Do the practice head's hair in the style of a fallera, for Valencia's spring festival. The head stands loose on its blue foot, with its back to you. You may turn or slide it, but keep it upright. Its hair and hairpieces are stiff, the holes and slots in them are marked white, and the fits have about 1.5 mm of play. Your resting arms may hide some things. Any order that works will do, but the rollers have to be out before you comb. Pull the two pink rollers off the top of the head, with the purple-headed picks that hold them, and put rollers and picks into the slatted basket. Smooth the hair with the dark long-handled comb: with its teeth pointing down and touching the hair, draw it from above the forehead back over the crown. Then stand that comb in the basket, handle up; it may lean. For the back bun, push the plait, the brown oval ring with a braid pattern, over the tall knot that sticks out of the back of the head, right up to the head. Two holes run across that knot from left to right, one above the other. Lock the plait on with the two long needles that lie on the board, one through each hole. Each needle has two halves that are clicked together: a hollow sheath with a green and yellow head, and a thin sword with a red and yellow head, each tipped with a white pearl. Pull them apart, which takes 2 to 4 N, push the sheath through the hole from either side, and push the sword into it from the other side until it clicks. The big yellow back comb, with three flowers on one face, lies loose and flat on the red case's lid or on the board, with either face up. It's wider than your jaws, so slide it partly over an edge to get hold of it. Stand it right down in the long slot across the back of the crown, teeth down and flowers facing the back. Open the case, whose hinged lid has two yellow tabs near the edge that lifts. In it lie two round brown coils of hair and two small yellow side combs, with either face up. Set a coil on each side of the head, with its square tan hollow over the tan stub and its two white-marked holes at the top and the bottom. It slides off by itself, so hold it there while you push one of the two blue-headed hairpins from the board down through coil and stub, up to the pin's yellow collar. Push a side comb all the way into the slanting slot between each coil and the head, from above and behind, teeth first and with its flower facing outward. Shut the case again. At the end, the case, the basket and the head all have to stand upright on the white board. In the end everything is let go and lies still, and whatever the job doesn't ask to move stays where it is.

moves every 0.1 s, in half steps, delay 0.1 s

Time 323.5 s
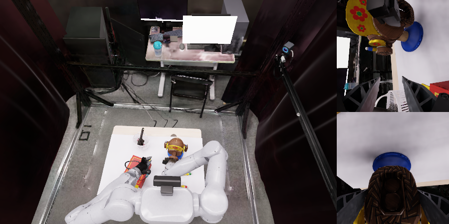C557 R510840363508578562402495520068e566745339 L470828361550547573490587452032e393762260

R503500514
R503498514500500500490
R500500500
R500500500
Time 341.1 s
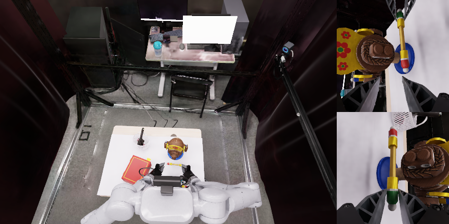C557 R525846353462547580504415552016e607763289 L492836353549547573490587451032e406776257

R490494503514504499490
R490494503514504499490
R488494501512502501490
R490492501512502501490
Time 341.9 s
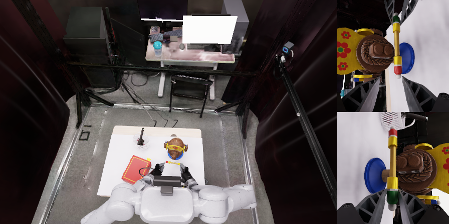C557 R522843355466533588506407536016e602770288 L492836353549547573490587451032e406776257

R492492501512502499490
R490492501512502499490
R490492503512502501490
R492494501510502501490
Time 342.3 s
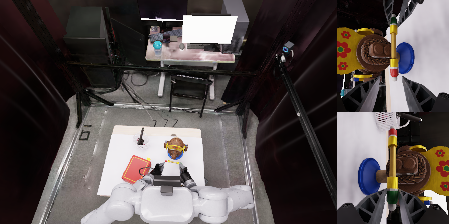C557 R521842355467525591506404528016e600772288 L492836353549547573490587451032e406776257

R496498500
hold
R498496502
R498496502
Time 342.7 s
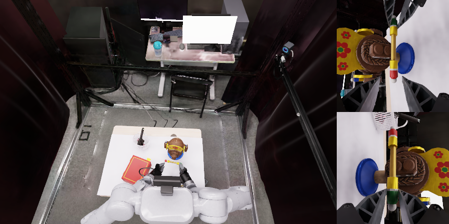C557 R521842355468523592506403526016e599774287 L492836353549547573490587451032e407777257

R498496502
R498496502
R498496502
R498496502
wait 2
L509512513
L515520523
L515518523500502498500
L513514519
L511512517
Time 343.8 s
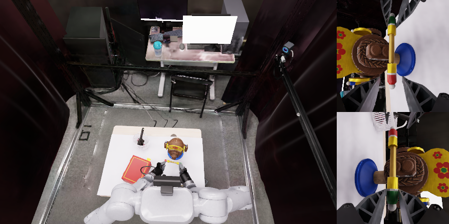C557 R520841355468522592506403525016e599774287 L495840357550547573490587451032e410780260

L511510515
L507508511
L506506506
L508506507
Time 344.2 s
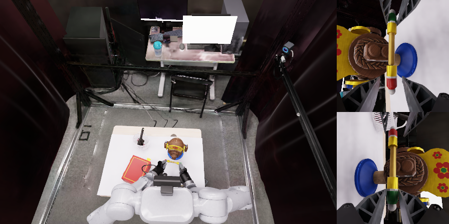C557 R520841356468522592506403525016e599774287 L496841359550547573491587451032e412782261

L507508509
L507508509
L507506509
L506504504498500500468
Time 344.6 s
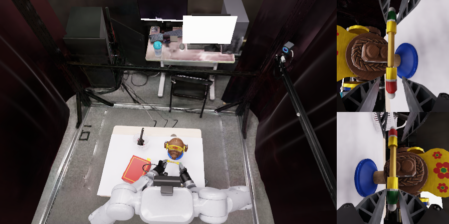C557 R520841356468522592506403525016e599774287 L498842360550547573491587451032e413783262

L502502502500500500468
L500502500500500500482
L500502500500500500484
L500502500500500500485
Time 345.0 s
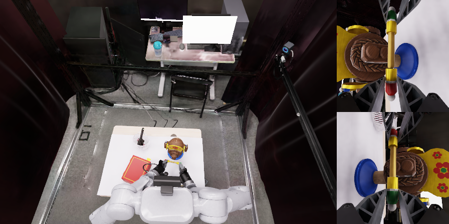C557 R520841356468522592506403525016e599774287 L498842361550547573490587451016e413783263

L500502500500500500485
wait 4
R508500499 L496500500
R516500497 L492500501
R526500494 L484500503
R535502492 L474502506
R529502492 L478502505
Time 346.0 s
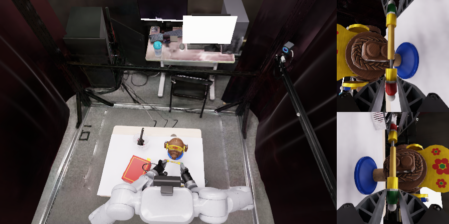C557 R523841355468522592506403525016e600772287 L496842361550546573490587451016e413783263

R529502492 L478502503
R531502492 L476502502
R529502492 L478502503
R528502498 L478502503
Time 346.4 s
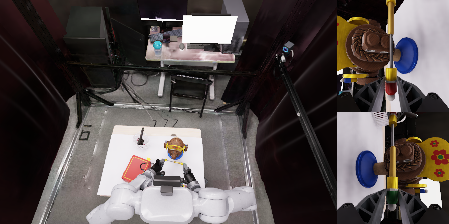C557 R529841354468522592506403525016e603770285 L492842362550547573490587451016e410781263

R530502500 L478502503
R534502502 L476500504
R534502504 L479498511
R532504506 L481498515
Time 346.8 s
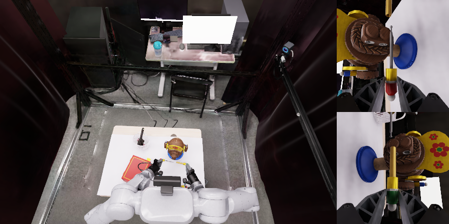C557 R534841354467522592507403525016e605767285 L488843363550547573490587451016e408780263

R530504506 L481496517
R526502504500500500490 L483494517
R524502506 L487496517
R522504507 L489498515500498502490
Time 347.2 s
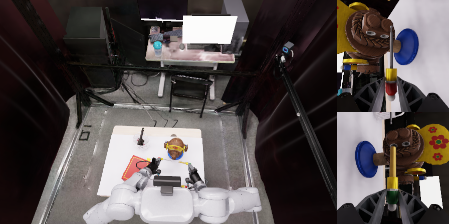C557 R538841355467521592507403525016e607766284 L485843366550547573490587451016e407779264

R519504509 L491498515
R517504509 L493496516
R518504507 L493496514
R516506505 L495496512
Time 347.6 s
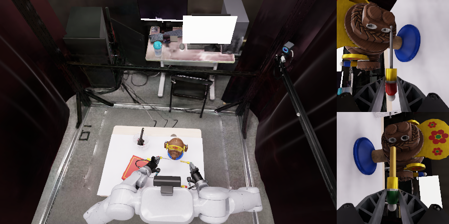C557 R540841356467521592507403525016e607765284 L484843368549548573489586451016e407780265

R512506505 L495498510
R510506507 L497498510
R509506509 L499498510
R507506509 L501498510
